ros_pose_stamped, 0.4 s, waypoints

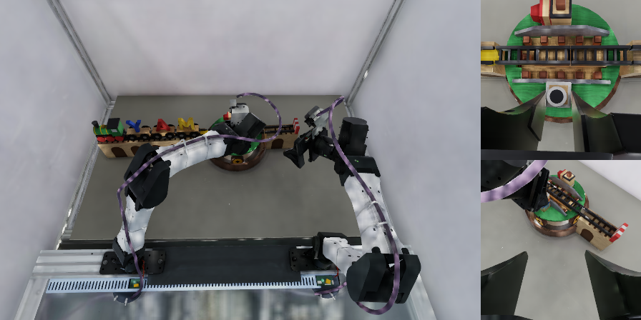R 295 -217 251, 66 67 -35, 71 -70 1, 84. L 406 -35 134, 80 4 -60, 4 -100 -1, 32. Camera -184 -23 902, 54 -2 -84, -2 -100 2
right_pose: {position: {x: 0.2952, y: -0.2165, z: 0.2507}, orientation: {x: -0.755, y: -0.321, z: -0.529, w: 0.217}}
right_gripper: {position: 0.0837}
left_pose: {position: {x: 0.4061, y: -0.0350, z: 0.1340}, orientation: {x: -0.894, y: -0.017, z: -0.447, w: 0.017}}
left_gripper: {position: 0.0316}

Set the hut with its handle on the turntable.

right_pose: {position: {x: 0.2952, y: -0.2165, z: 0.2508}, orientation: {x: -0.755, y: -0.321, z: -0.530, w: 0.217}}
right_gripper: {position: 0.0840}
left_pose: {position: {x: 0.4042, y: -0.0367, z: 0.1243}, orientation: {x: -0.897, y: -0.016, z: -0.441, w: 0.021}}
left_gripper: {position: 0.0176}
